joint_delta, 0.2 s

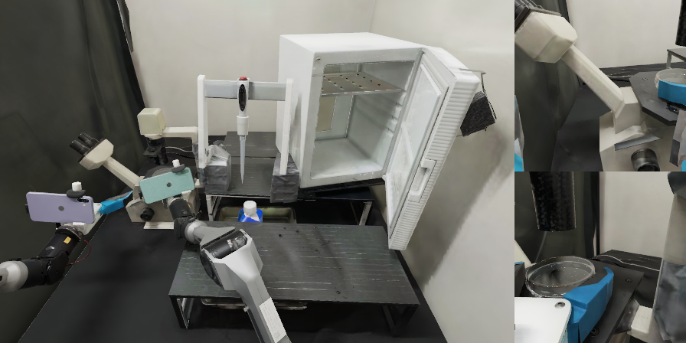R joints 40 133 -96 20 -34 119, 634 116 39, 93 38 -2, 38 -93 2, 105. L joints 7 88 -35 2 -49 137, 524 274 68, 100 -5 -4, -5 -100 -7, 116. Camera -171 -187 599, 83 -3 -56, -4 -100 0

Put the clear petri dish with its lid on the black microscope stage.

R504485517502501499500
